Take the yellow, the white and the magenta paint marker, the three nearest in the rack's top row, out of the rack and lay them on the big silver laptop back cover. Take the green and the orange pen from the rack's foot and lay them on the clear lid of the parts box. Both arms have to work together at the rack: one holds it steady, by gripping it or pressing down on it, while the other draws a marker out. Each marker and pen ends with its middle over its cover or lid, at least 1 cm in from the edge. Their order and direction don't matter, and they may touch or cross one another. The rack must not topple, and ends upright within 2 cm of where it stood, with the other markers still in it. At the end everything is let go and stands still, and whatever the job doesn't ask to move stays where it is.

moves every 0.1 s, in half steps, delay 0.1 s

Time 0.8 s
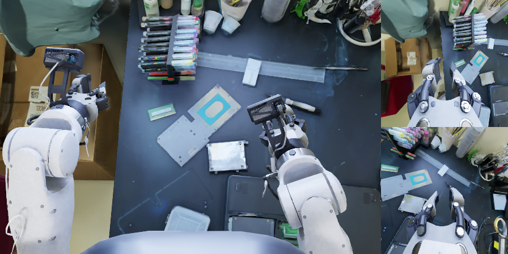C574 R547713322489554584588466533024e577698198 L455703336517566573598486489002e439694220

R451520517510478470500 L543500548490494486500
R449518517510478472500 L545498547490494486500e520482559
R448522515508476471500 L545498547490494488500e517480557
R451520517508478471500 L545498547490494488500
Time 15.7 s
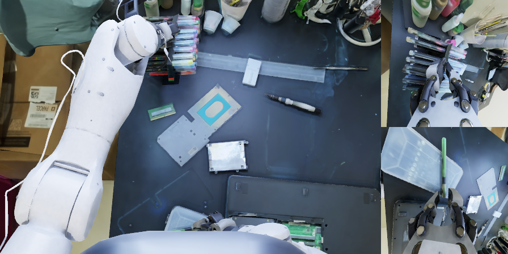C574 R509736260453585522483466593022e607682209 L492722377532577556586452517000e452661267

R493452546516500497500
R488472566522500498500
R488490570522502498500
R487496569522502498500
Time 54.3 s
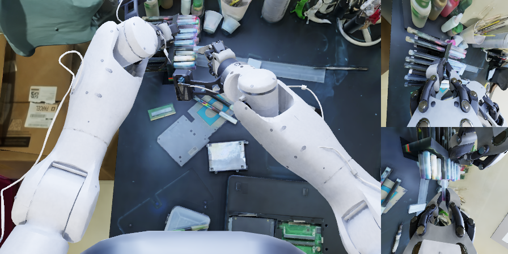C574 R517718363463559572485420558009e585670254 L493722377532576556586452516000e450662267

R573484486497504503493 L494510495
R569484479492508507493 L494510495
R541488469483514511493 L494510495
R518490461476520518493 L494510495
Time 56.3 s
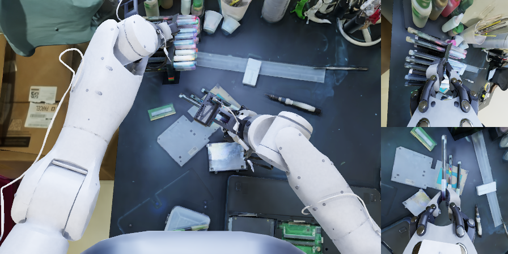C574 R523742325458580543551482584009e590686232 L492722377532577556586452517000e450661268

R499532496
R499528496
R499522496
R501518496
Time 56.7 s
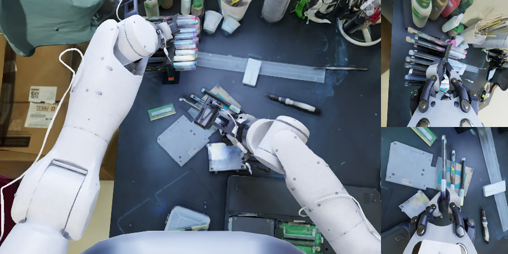C574 R523747325458580543552482584009e589687231 L492722377532577556586452517000e450661268

R501512496
R499512496
R499516496
R499518496
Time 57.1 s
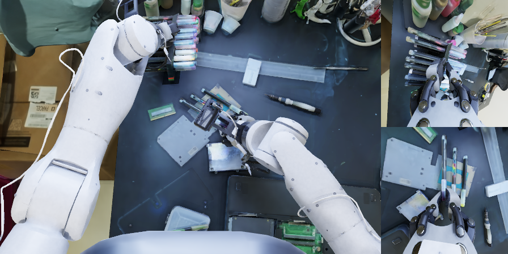C574 R523749325458580543552482584009e588688231 L492722377532577556586452517000e450661268

R499512498
R499506498
hold
hold
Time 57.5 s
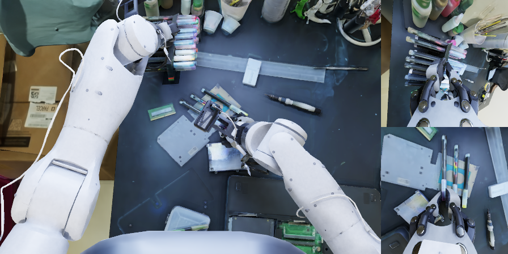C574 R523751325458580543552482584009e588688231 L492722377531577556586452517000e450661268

hold
R499500498500500500514 L500492500
R499498498500500500510 L500484500
R499486498500500500512 L500466500
R499474498500500500505 L496456499
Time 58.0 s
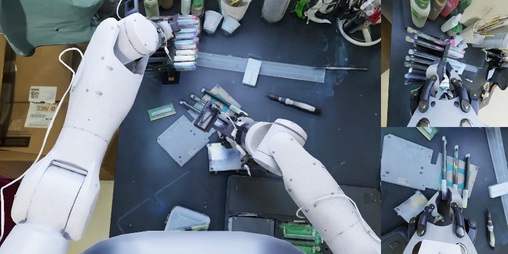C574 R523750324458580542551483584019e588688231 L493719376531577555586453518000e450661267

R508452498 L495448497502500499540
R516438497 L494446495502500499540
R527436492502500499540 L491446492502500499540
R537442483502500499540 L491448490502500499540
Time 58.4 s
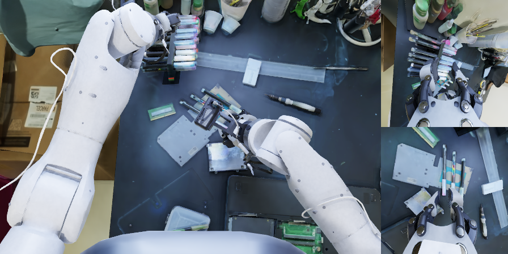C574 R524739323458580542551483584034e592686229 L492709375532577555586452518042e447664266

R549452475500500500540 L491448490502502499540
R554460471500500500540 L490448488502502499540
R556462471501502498540 L489448491502500501540
R553462469501502498540 L491452490502500501535
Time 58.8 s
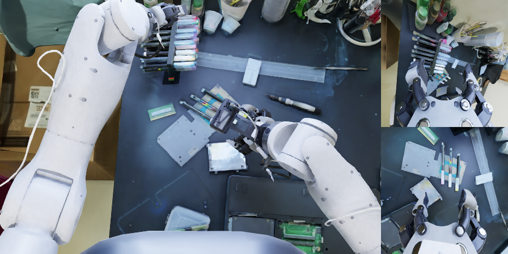C574 R533731317457580542551483584094e600683225 L490699372532577555586452518099e444665266

R543468475499500498526 L494464493502500499521
R535478483499500498513 L495474497502500499508
R519488492 L497488497
R510496497 L498492501
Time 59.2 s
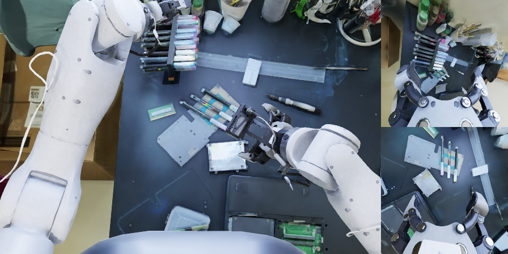C574 R539726314458580542551483584120e606680221 L489694371532577556586452518120e442665266

hold
hold
hold
hold
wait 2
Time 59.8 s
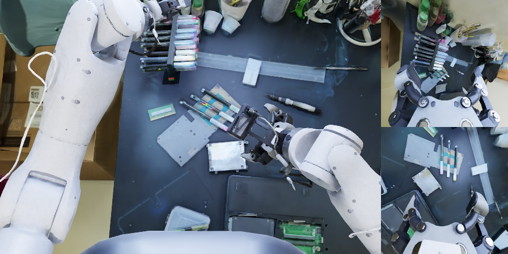C574 R540726314458580542551483584120e606680221 L489693371532577556586452518120e442665266

hold
hold
hold
hold
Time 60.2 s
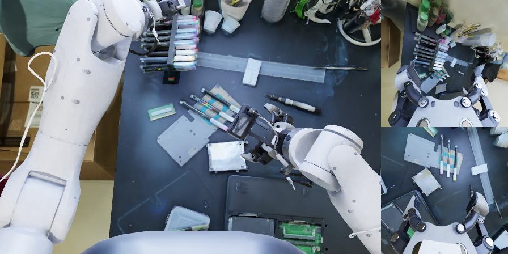C574 R540726314458580542551483584120e606680221 L489693371532577556586452517120e442665266

hold
hold
hold
hold
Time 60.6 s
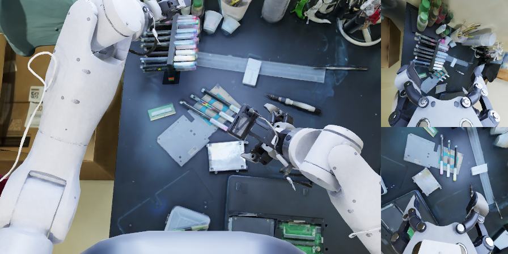C574 R540726314458580542551483584120e606680221 L489693371532577556586452517120e442665266

hold
hold
hold
hold
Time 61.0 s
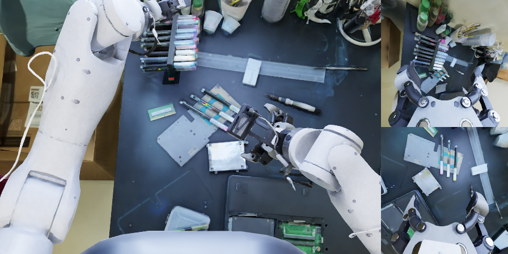C574 R540726314458580542551483584120e606680221 L489693371532577556586452517120e442665266

done
